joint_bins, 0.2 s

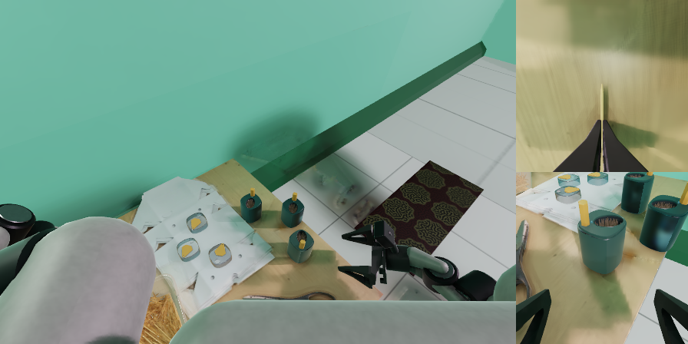R joints 33 64 1 -117 24 -17 -50, 358 -153 68, 29 89 -36, 95 -31 0, 85. L joints 14 75 3 -92 -62 -58 -39, 328 466 12, -3 -2 -100, -57 82 0, 1. Torso joints 240. Base. Camera 65 60 653, 69 0 -72, 0 -100 0

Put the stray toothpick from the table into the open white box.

128 128 128 128 128 128 128 243 131 132 128 126 134 129 127 0 128 128 128 128
